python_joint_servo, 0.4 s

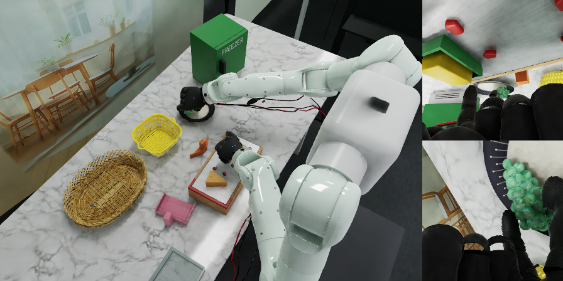R joints -56 -66 42 -63 -97 -11 11, 601 -158 33, 21 -14 -97, -87 -48 -12, 45, tips -6 -115 202, -4 -171 193, -10 -130 105, 7 -131 92, 23 -123 99. L joints 100 -67 -45 -116 83 20 -27, 309 -43 84, -3 -46 -89, 100 -7 1, 75, tips -54 98 207, -52 194 192, -21 130 100, -12 126 86, 11 123 92. Camera 24 545 1079, 32 -48 -82, -83 -55 0
right.servo_j([-0.979, -1.155, 0.727, -1.100, -1.700, -0.189, 0.184])
right.gripper.move(0.045)
right.move_thumb(-0.006, -0.115, 0.202)
right.move_index(-0.004, -0.171, 0.193)
right.move_middle(-0.010, -0.130, 0.105)
right.move_ring(0.007, -0.131, 0.092)
right.move_little(0.023, -0.123, 0.099)
left.servo_j([1.742, -1.177, -0.782, -2.033, 1.445, 0.346, -0.477])
left.gripper.move(0.075)
left.move_thumb(-0.054, 0.098, 0.207)
left.move_index(-0.052, 0.194, 0.192)
left.move_middle(-0.021, 0.130, 0.100)
left.move_ring(-0.012, 0.126, 0.086)
left.move_little(0.011, 0.123, 0.092)

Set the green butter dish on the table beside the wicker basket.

right.servo_j([-1.015, -1.045, 0.771, -1.363, -1.631, -0.273, 0.311])
right.gripper.move(0.048)
right.move_thumb(-0.005, -0.115, 0.202)
left.servo_j([1.744, -1.189, -0.781, -1.982, 1.432, 0.338, -0.435])
left.gripper.move(0.046)
left.move_thumb(-0.044, 0.106, 0.208)
left.move_index(-0.044, 0.185, 0.193)
